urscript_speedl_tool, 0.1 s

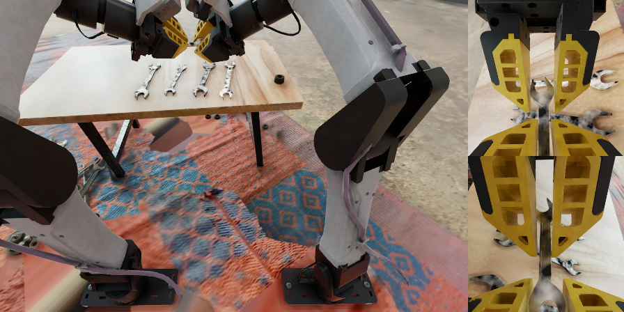R -70 169 457, -85 49 16, -14 -51 85, 20. L -103 156 442, 78 46 41, 15 51 -85, 8. Camera 554, 1 75 66, 100 -1 0

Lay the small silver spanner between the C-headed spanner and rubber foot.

speedl(in_tool([0.000, -0.007, 0.004, 0.00, 0.00, 0.00]), a=5) # right
rq_move(255) # right
speedl(in_tool([0.005, -0.002, -0.013, 0.01, 0.00, 0.05]), a=5) # left
rq_move(141) # left
